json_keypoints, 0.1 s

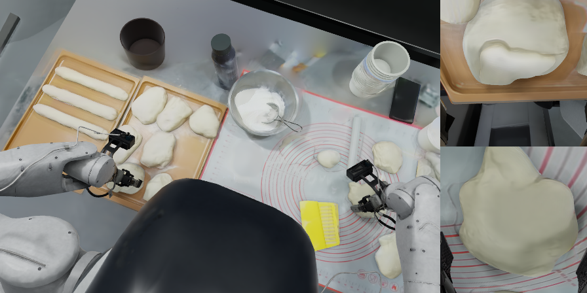R 405 -409 17, 5 6 -100, 78 -63 1, 114. L 189 334 57, 6 0 -100, -2 -100 0, 118. Camera 160 -5 1024, 23 9 -97, 36 -93 0
{"right": {"points": [398.8, -415.6, 136.9, 352.8, -367.0, 16.8, 457.2, -450.8, 17.7]}, "left": {"points": [181.8, 333.6, 176.4, 187.2, 264.9, 56.3, 190.6, 403.1, 57.0]}}

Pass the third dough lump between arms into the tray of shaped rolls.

{"right": {"points": [396.9, -415.5, 132.7, 352.9, -368.9, 12.6, 453.1, -449.2, 13.4]}, "left": {"points": [181.6, 333.5, 180.6, 187.2, 264.5, 60.4, 190.6, 403.7, 61.3]}}
